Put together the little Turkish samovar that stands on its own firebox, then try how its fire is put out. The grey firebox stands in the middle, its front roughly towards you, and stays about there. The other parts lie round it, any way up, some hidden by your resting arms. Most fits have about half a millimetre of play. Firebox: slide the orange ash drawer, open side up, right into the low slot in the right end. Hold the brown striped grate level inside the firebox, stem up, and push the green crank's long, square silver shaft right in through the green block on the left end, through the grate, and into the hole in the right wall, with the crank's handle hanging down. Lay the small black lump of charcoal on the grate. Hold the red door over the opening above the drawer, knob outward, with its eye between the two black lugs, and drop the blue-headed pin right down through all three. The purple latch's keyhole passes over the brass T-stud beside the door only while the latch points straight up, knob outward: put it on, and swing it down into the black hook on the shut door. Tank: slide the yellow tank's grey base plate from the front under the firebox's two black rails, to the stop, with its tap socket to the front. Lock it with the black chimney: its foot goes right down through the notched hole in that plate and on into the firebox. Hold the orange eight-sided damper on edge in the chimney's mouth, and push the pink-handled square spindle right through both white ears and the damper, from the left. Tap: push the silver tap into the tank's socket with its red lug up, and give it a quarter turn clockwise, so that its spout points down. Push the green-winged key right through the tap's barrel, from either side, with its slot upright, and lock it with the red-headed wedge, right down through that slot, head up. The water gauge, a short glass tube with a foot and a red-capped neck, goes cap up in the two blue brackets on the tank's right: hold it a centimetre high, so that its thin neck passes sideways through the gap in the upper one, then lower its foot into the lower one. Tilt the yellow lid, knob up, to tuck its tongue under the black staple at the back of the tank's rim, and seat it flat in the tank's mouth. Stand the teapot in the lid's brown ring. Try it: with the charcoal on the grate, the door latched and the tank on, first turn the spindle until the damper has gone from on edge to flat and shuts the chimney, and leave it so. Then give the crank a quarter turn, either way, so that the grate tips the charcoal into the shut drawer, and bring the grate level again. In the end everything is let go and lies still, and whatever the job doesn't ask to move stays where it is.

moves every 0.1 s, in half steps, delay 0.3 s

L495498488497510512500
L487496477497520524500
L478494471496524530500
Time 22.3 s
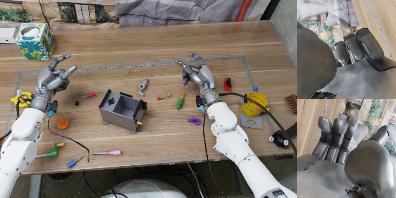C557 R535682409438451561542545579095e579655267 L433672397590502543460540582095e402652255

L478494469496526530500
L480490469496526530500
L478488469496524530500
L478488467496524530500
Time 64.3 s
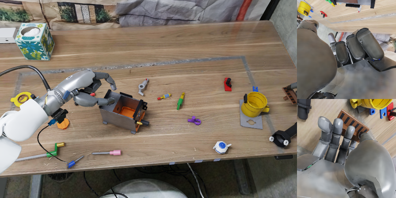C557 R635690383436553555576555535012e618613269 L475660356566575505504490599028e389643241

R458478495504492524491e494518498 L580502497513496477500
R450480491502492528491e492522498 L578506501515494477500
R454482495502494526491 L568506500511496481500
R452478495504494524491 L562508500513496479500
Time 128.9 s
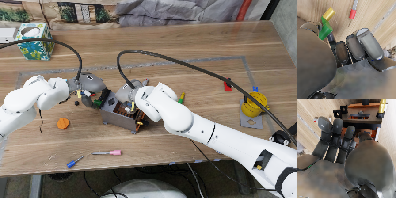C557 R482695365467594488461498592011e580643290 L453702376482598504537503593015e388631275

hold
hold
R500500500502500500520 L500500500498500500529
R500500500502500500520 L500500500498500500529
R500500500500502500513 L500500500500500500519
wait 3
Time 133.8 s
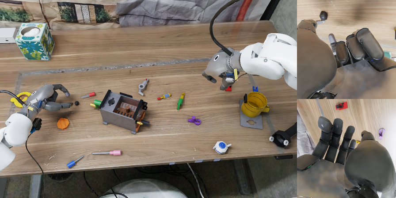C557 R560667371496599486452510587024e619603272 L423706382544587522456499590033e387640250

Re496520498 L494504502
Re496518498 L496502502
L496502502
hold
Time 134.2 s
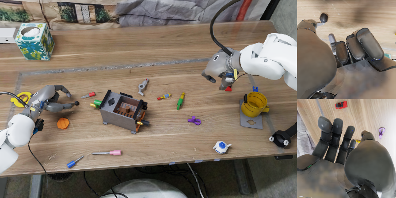C557 R560667371496599486452510587024e619605272 L423707382544587523455500589033e388641250

hold
hold
hold
hold
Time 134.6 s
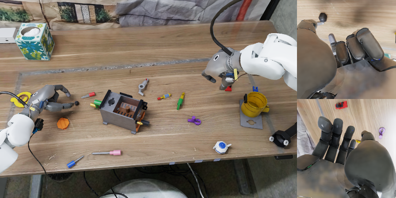C557 R560667371495599486452510587024e618607272 L423707382544587523455500589033e388641250

hold
L508514502500490498500
L514526507500482498500
L522530501500482498500
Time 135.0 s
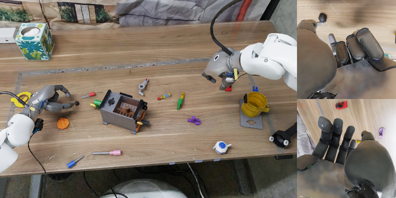C557 R560667371496599486452510587024e618607272 L423707382544587522455500589033e389642250

L518524499500486500500
L514520499500488500500
L512516501498490498500
L512516499498492498500
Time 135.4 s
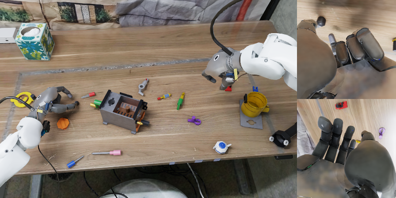C557 R560667371496599486452510587024e618607272 L424712384541587528444499583033e393646250

L510512501500492500500
L510512503500492500500
L510512501500492498500
L506506500500496498468
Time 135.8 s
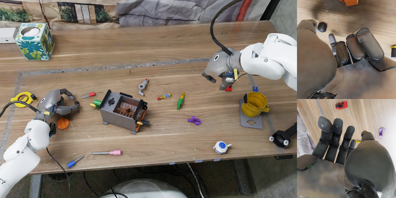C557 R560667371496599486452510587024e618607272 L426715384539587530438500579033e396648250

L502502500500498500468
L498502498500500500489
L500502498500500500489
L500502498500500500489
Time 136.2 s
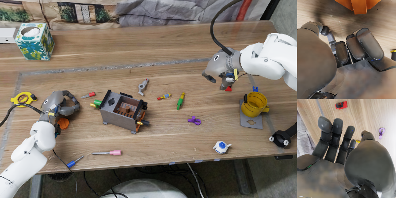C557 R560667371496599486452510587024e618607272 L427716385539587532436500577014e398650250

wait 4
L500478500
L500454500
L505434478504510506490
L511432455505518512490
L524436429503528516490
L537436420503532518490
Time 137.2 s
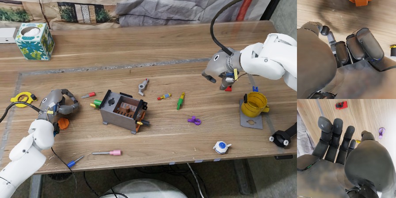C557 R560667371496599486452510587024e618607272 L428709383538587531437499578014e394647247

L549436421505534520490
L559438422505534520490
L558448434505530516490
L553456447503526514490
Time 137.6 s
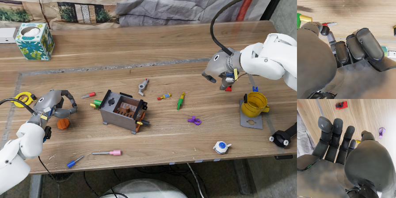C557 R560667371496599486452510587024e618607272 L433697368532591526455490589014e384636240

L549464455503524514490
L551462459503524514490
L555464459503524514490e490480495
L552466465503522512490e496490494
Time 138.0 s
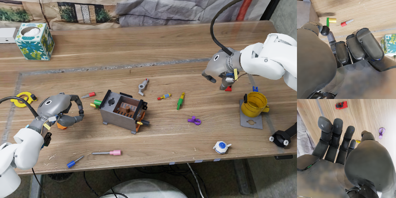C557 R560667371496599486452510587024e618607272 L444689357526594523474484595014e377626236

L556468469503524512490
L560466472503526514490
L551470479503522510490
L555472485505524512490e507516514
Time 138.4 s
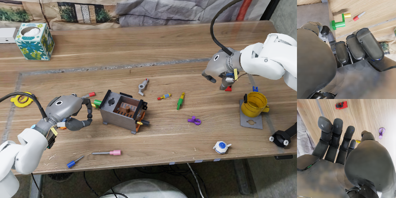C557 R560667371496599486452510587024e618607272 L453684350521596520489482598014e375623236

L563476486505530518490e511526523
L551478493503520508490
L546480503505520510490
L552486507505528516490
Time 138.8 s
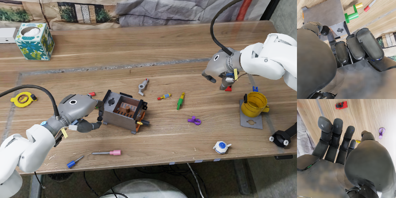C557 R560667371496599486452510587024e618607272 L463680345514597519508480598014e375622239

L557488518505534518490
L548494531505532518490
L535504548505532518490
L528510560507532518490
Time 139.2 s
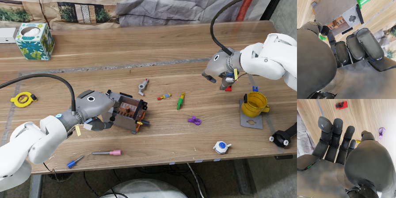C557 R560667371496599486452510587024e618607272 L475677345506598519531480593014e378627249

L510516569507528518490
L500518562505522514490
L492516556503516512490
L495514544501512508490
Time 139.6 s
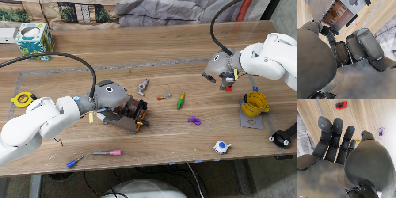C557 R560667371496599486452510587024e618607272 L481680354499598521554483583014e383631262

L498506528502508504490
L495506520
L493508518
L493510518
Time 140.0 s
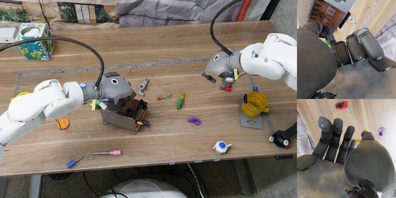C557 R560667371496599486452510587024e618607272 L480683361495597523561485578014e386631271

L493508514502502502490
L495508512
L495506514
L495506514
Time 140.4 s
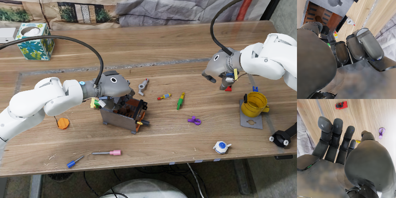C557 R560667371496599486452510587024e618607272 L478685364494597523562485577014e387631273

L497504512
L500500506
L502498502
L502496502
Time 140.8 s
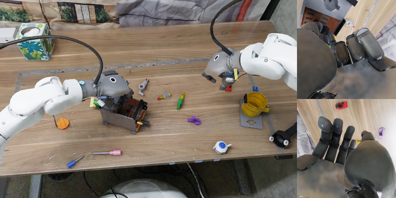C557 R560667371496599486452510587024e618607272 L477687366494597523563486577014e388631274

L500496502
L500496502
L500496502
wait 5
L500510502
L500518502
L500522500498500502490
L500518496
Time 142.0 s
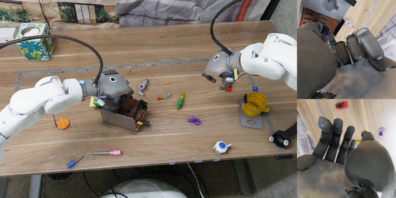C557 R560667371496599486452510587024e618607272 L477687367494597524563485576014e388631274

L500516496
L500518500
L502518498
L502516496
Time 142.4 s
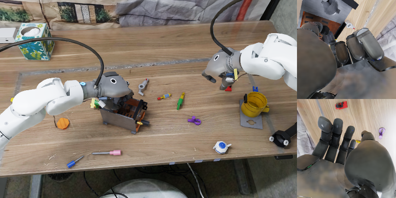C557 R560667371496599486452510587024e618607272 L477690367493597524563486576014e389632275

L500514496
L500512496
L500508494
L502506494
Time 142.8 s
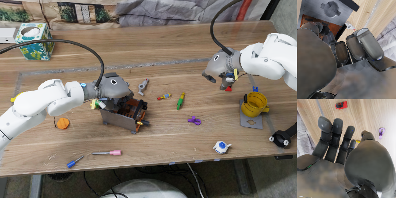C557 R560667371496599486452510587024e618607272 L477692367493597524563485576014e389632275

L502506496
L502504496
L502504496
L500504498
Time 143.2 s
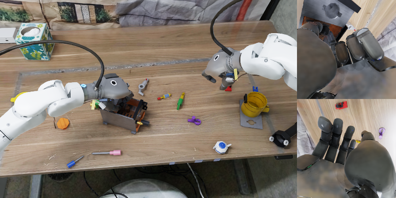C557 R560667371496599486452510587024e618607272 L477693367493597524563486576014e389632275

hold
hold
L500502500500502500524
L500502500500502500524
L500498500500500500517
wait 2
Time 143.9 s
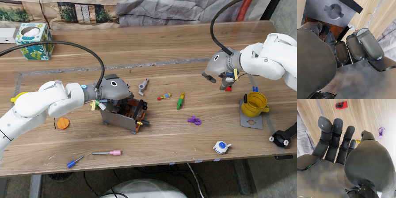C557 R560667371496599486452510587024e618607272 L477693367494597524563486576029e389632275

hold
hold
hold
hold
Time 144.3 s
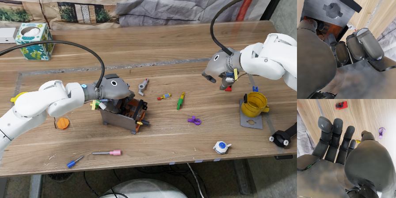C557 R560667371496599486452510587024e618608272 L477693367494597524563486576032e389632275

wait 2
R509508515502516500500 L498480498
R516518529502530502500 L494458496
R516526533502534504500 L486446501500498502500
R520528537502536504500 L479442509500496502500
R522526539502532502500e475546520 L457456513494488502500
R516522537502528502500e475538522 L435470514488482501500
R510516533502524504500 L431482516486482501500
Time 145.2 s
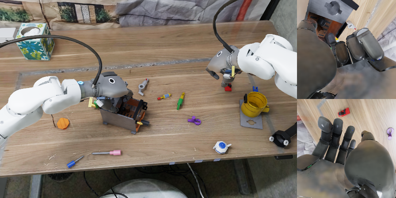C557 R565671378492599490474508596024e615613274 L475685365492598521563489577032e386629274

R514516535502524502500 L431482514486482501500
R520518539502526502500 L427480511484480501500
R516518535502524502500 L429480512486482503500
R516516535502524502500e480506529 L429480510486482501500
